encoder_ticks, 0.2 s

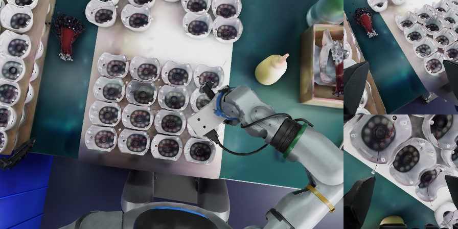R joints -93 -55 84 -11 12 15 61, 288 -58 94, 11 20 -97, 68 70 22, 82. L joints 51 70 90 -6 -40 49 -84, 163 344 225, 72 -39 -58, -46 -89 3, 82. Camera 146 26 853, 14 2 -99, 13 -99 0
986,1422,3001,1927,2183,2219,2745,82,2623,2840,3075,1985,1592,2606,1095,82

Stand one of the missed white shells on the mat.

994,1412,3049,1915,2118,2158,2755,82,2623,2840,3075,1985,1592,2606,1095,82
